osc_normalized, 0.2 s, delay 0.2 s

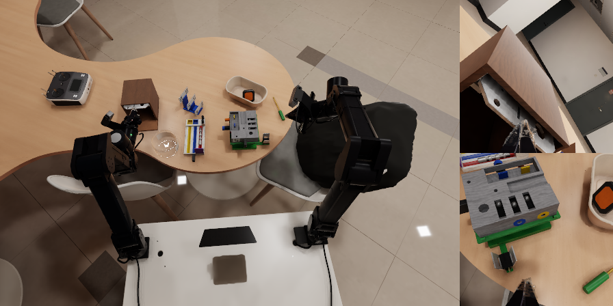R 395 -252 170, 32 70 -64, 91 -42 0, 0. L 508 337 116, 100 -7 2, -5 -61 79, 0. Camera -139 -7 927, 47 -2 -88, -7 -100 -1

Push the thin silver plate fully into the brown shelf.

[0.000, 0.000, 0.000, 0.000, 0.000, 0.000, 1.00, 0.037, 0.002, -0.001, 0.000, 0.000, 0.000, 1.00]
